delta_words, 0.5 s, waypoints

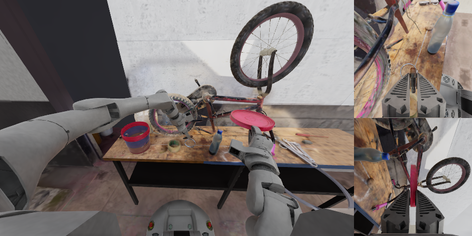R 374 298 395, 47 1 88, 0 -100 1, 18. L 88 510 587, 42 88 22, 30 9 -95, 22. Base. Camera 627, 0 51 86, 100 0 0

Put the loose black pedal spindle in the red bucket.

R right 0 close 18 L left 172 up 87 away 15 tipnear 1 ccw 7 tipleft 9 close 22
